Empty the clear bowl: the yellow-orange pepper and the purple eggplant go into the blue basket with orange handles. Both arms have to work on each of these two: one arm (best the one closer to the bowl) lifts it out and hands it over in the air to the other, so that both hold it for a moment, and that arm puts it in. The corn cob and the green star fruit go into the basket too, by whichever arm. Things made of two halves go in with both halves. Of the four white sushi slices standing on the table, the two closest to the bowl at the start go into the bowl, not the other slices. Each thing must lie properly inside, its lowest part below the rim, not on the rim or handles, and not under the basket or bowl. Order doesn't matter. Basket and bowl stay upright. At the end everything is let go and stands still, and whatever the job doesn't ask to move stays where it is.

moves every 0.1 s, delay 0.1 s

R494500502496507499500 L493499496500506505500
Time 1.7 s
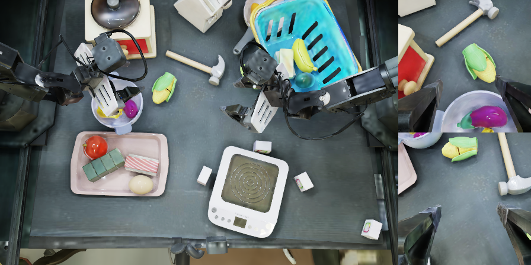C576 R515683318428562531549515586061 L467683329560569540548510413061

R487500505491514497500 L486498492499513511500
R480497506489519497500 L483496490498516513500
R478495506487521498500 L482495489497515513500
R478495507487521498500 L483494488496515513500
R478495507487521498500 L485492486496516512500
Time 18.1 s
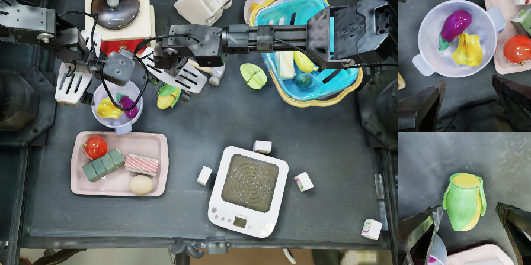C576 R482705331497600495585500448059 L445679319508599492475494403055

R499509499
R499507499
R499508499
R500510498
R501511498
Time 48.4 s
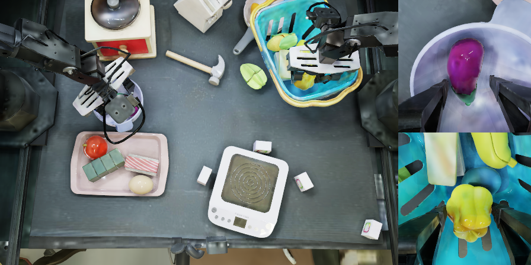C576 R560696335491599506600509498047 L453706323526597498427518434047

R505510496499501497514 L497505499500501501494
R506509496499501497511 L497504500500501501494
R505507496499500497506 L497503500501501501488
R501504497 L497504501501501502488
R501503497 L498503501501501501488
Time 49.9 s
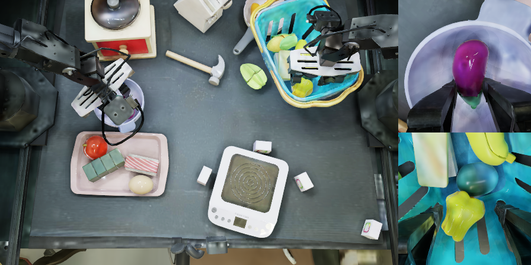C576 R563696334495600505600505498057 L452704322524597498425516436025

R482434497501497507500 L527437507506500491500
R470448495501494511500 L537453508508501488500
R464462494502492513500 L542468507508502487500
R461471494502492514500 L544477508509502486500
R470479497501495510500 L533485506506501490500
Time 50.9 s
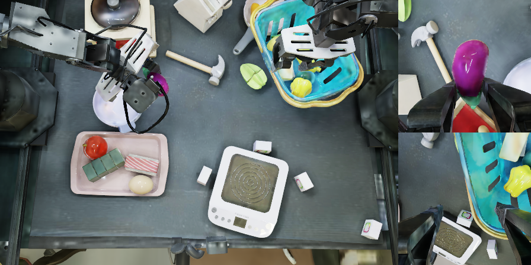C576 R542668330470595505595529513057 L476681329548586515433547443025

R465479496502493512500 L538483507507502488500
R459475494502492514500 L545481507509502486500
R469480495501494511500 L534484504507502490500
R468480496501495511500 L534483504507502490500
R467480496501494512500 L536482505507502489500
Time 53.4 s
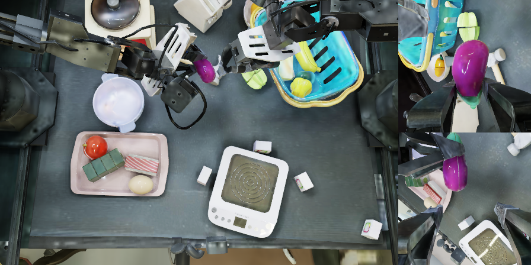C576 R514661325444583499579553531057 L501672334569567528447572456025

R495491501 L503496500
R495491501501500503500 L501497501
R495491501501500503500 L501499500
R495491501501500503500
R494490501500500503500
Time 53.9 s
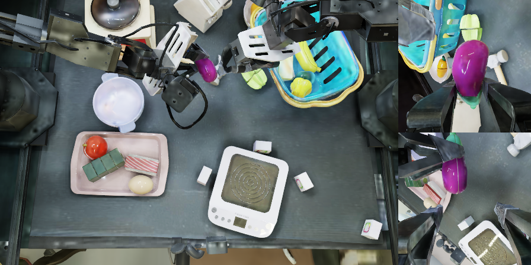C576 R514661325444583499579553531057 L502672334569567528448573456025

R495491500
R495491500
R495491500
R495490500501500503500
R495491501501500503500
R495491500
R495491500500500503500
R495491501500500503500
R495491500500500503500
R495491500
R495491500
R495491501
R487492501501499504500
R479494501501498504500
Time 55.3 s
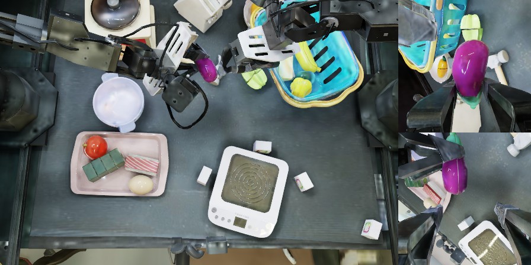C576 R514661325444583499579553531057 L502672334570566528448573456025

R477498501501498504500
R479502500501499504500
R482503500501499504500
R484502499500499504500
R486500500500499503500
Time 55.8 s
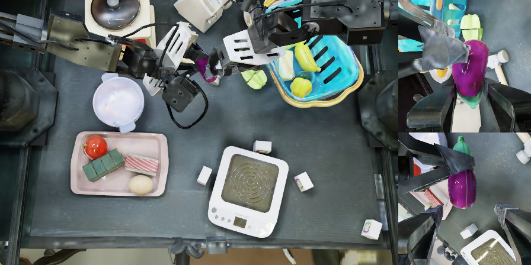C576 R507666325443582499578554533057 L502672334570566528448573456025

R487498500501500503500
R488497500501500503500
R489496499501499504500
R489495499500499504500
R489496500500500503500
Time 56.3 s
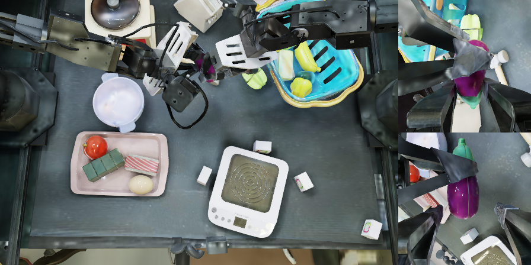C576 R505669325443582499577554533057 L502672334570566528448573456025

R490495500500500503500
R491492500501500503494
R492490500501500504494
R493490500500500504488
R494490500500500503488
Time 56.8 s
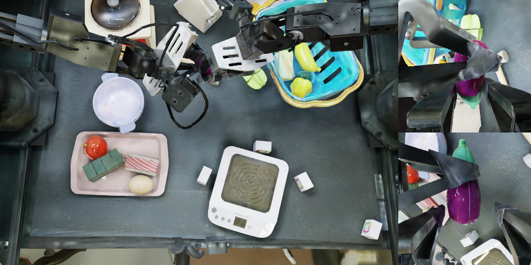C576 R504670325443582499577554533049 L502672334570566528448573456025

R495491500500500503488
R495490501501499503488
R495490501501500503488
R495491501500500503488
R496492502500500502488
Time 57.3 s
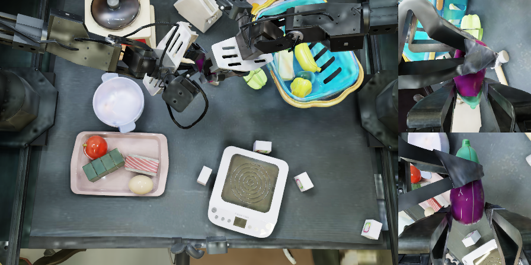C576 R503670325442582499577555533030 L502671334570566528448573456025

R497492502500500502488
R497492501501500502488
R496492501501500502488
R497492502500500502494
R497492502500500502494
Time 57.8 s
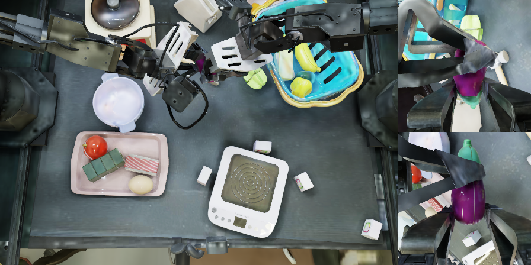C576 R503670324442582499577555533027 L502671334570566527448573456025

R496491502500500502494
R496492502501500502504
R497492501
R496492502
R497492502
R497492502
R497492502
R497492502
R497492503
R497492502
R497492502
R497492502
R497492502
R497492502
R496493502
R497492501
R497493501
R497493501
R497493501
R497493501
R497493501
R496493501
R497494501
R497494501
R497494501
R497494501 L500500500500500500520
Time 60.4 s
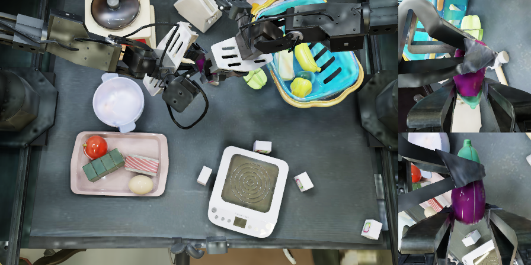C576 R503669324443582499577554533027 L502671334570566527448573456025

R497494501 L500500500500500500520
R497494501 L500499500500500500514
R498496501
R499496501
R499496501
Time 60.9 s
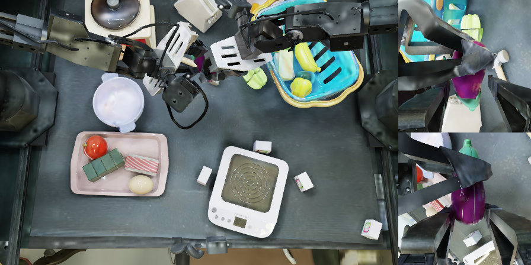C576 R503669324442582499577555534027 L502671334569566528448573456044

R499497501
R513500502499499499500 L492495493499499501500
R528504504499497496500 L485490486497498503500
R540507506499497494500 L480485478496498503500
R532508507499499495500 L485489481496499502500
R533505510499498493500 L493497478494498503505
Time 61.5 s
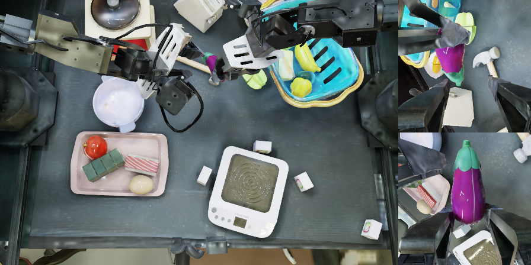C576 R511669326446584497578552536027 L497668329566570527446569452044

R537503511498495490500 L497506477493496506505
R543501515498494487500 L500509472491495507500
R533501512498496490500 L501508476493496506500
R534502510498495489500 L502509476493496506500
R538502510498494488500 L502510475492495506500
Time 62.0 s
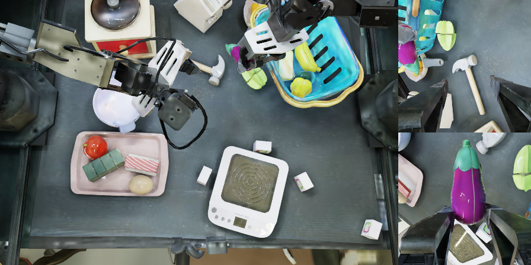C576 R525670330459591492581540543027 L496671320558578523444559442048

R543501513497494487500 L502512471491494507500
R532500510498496490500 L502509477493496505500
R533501510498496490500 L502509476493496505507
R536500510498494489500 L502510475492496506507
R541499514498494487500 L502512471491495508505
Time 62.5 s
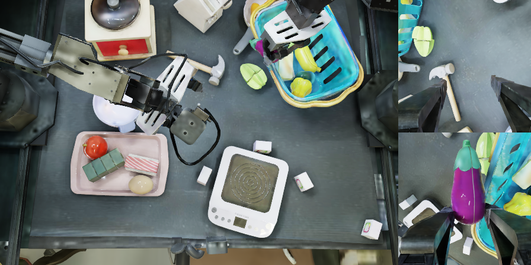C576 R540669335476596487582528550027 L496676310548586518444546431054

R531499511498496490500 L502508477493496506500
R529505510498496491500 L502510472492495507500
R529510510498495491500 L502514466489493508500
R525511508499497493500 L502512469491495507500
R516510503498499495500 L501512467490495508500
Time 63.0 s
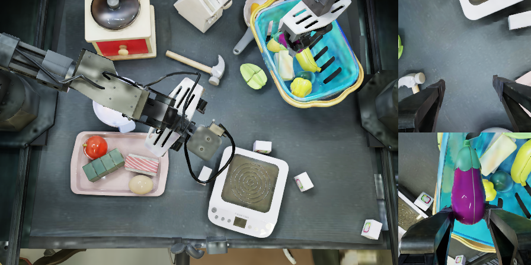C576 R551671340489598485582518555027 L497680300538592510445531423055

R509507499498500497500 L502513465489493509505
R505505498 L501511469491495508505
R505505498 L502511470491495507500
R504505498 L502512471491495507500
R504505498 L502512472492495506500
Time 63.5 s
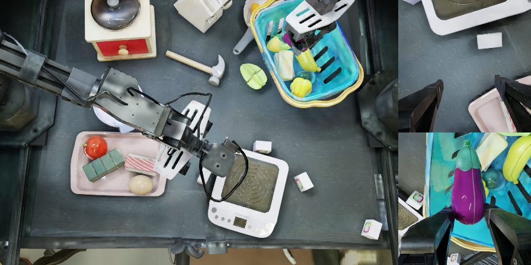C576 R553672341491598485582516555027 L498686286524597498450511414059

R504505498 L501508477494497504500
R504505498 L503508484496498502500
R504505498 L503509490497499501500
R503504498 L504509493
R502503499 L504506493
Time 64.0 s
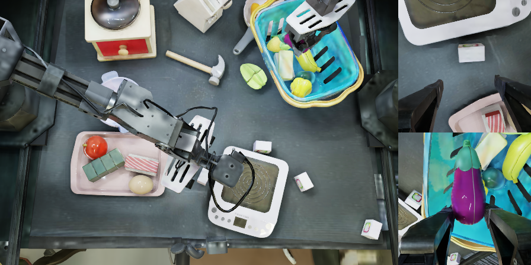C576 R554672341492598484582516555027 L499691281520598494453504412059

R501502500 L503505494
L503505494499500500500
L503505493
L503505493
L502502495
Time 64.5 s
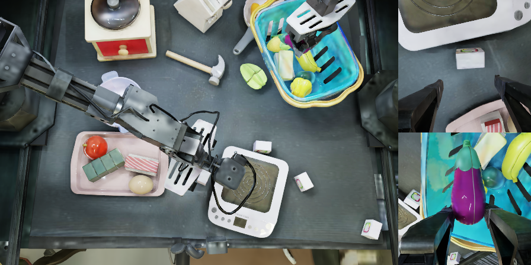C576 R554673341492598484582516555027 L500694280519598493453503412059

L502499495
L501497496
L501498496
L501498496
L501498496
L501497496
L501497496
L501497497
L501497497
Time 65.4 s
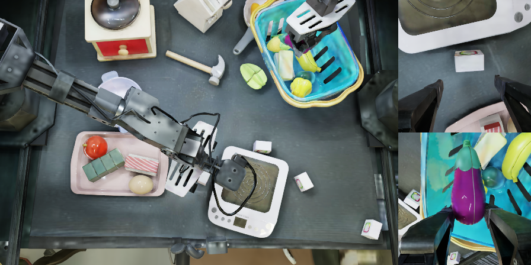C576 R554673341492598483582516555027 L500695279519598493453503412059

L501497497
L501497498
L501498497
L501497498
L501497497
L501497497
L501497497
L501497498
L500499498
L500498498
L500499498
L500499498
L501497499
L501498499
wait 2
R501515499 L501506499
R501530499 L503513499
R501529499 L502514500
R500530500 L501517500
R500535499 L501519500
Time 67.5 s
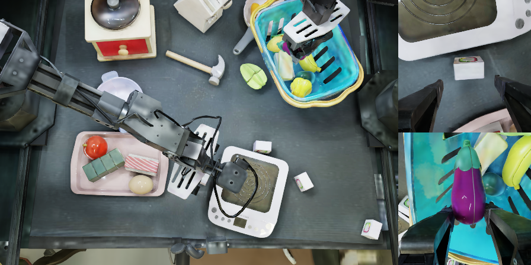C576 R555683340493598483582515555027 L502698278521598492453503412059

R500530500 L499518501
R500527500 L499517501
R500526499 L499517501
R500524500 L499516501
R499521500 L499515501
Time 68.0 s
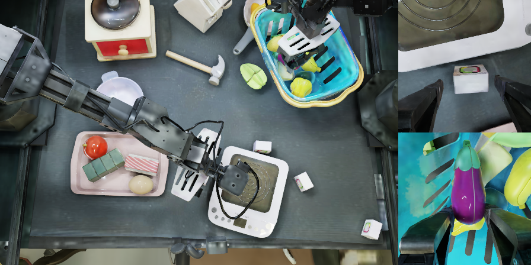C576 R555695340493598483582515555027 L503704278520598492453503412059

R500512499 L498511501
R501506499 L498507501
R502503499500499499514 L497504502500500501494
R502503499500499499511 L497504502500500501494
R502502499500499500507 L497503502500500501488
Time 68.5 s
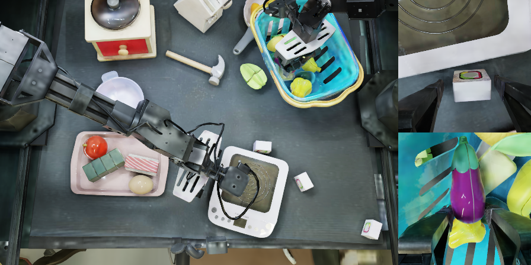C576 R555698340492598483582516555037 L503706277520598492453502412055

L497503502500499501488
L497503502500500501488
L497503503501500501488
L496503503501500501488
L497503503501500501488
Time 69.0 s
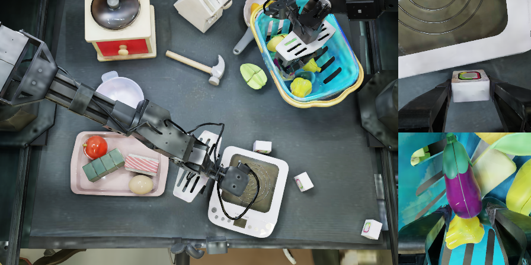C576 R555699340492598483582516555037 L504706277520598492454502411037

L496503503501500501488
L497503502500500501494
L496503503500500501494
R500477502 L491483508501500501494
R501455504501500499500 L486463513501500501504
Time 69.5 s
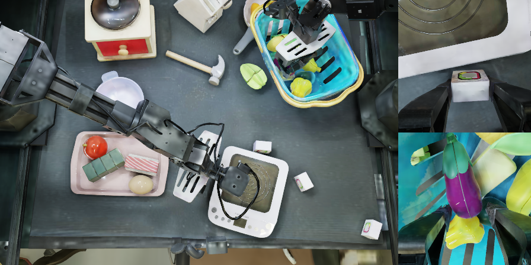C576 R556698340492598483582516556037 L503706277520598492454502411036

R493440504501496495500 L475453523
R485437503502493491500 L468452532
R481446500502491489509 L465464535500500499500
R479457497502490489509 L466475535
R479465497501490489506 L467482532
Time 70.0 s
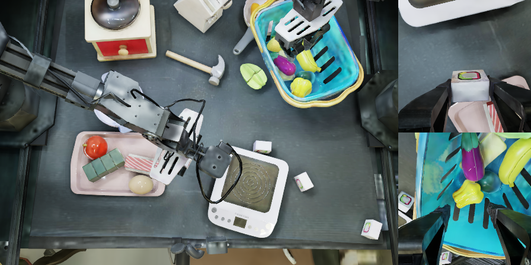C576 R552675340506599484578505563045 L491689287520598492452503412037

R477470497502490489506 L467488531
R475473497502491489506 L466493532500500501500
R473476496502491489500 L466496532
R471483495502491489506 L466499532
R468490495502491489506 L466500532500500500500
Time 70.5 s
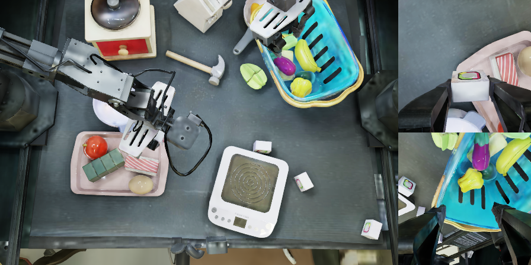C576 R543665339523596487569493572052 L478686298520598492451503413037

R466495494502491490500 L466501532
R467502494502491490500 L465502531
R469509494502491489500 L464503531
R471513494502490490500 L465503530
R472519495502490490500 L469510526
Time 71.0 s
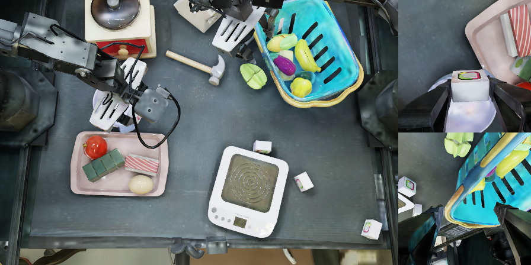C576 R531668337541591492556481580056 L464685310521597492451504413037

R474525495502490489500 L473515522500500502500
R477524496502491490500 L478518517
R483525502502493493500 L486513511
R488524507502495496500 L491508506
R492522510502496498500 L494506502
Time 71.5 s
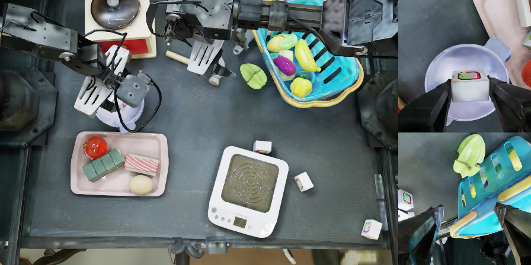C576 R522681336555583500542473587056 L457688317521597492451504413037

R493517509502497499500 L495505501
R497512506 L495505502
R501508505 L496505502
R504506504 L496505502
R505504503 L495505502
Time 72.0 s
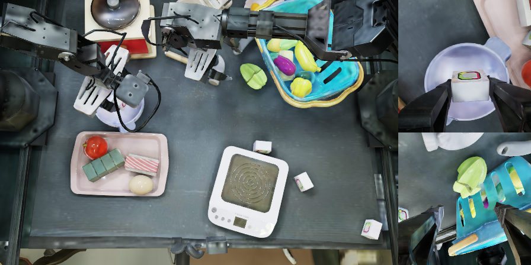C576 R521690338557582502538471588056 L456688317521597492451504413037

R504501503 L495505502
R504498502 L495505501
R504496502 L496505501
R503495503 L495505502
R502494503 L495505502
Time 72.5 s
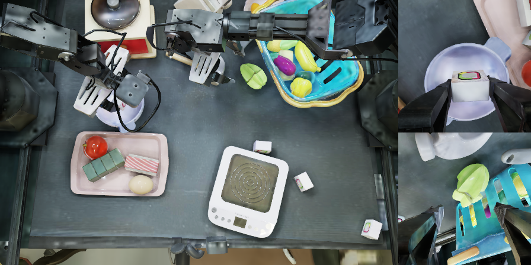C576 R524694339558581502537471588056 L456688317521597492451504413037

R500491502 L495505502
R499489501 L496505502
R499489501 L496505501
R499489501 L496505501
R499489501 L495505502
R499489501 L496505502
R499489501 L495505502
R499488501 L495505502
R499489501 L495505502
R499490501 L496505501
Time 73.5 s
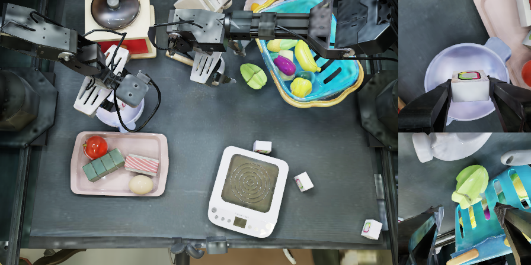C576 R524694339557582502538471588056 L456688317521597492451504413037

R500495501 L496505501
R500497501 L495505502
L495505502
L496505502
L496505502
L495505502
L495505501
L495505501
L496505502
L495505502
L495505502
L496505502
L495505502
L496505501
L496505501
R503508501499495500500 L496505502
R507516502498490501500 L495505502
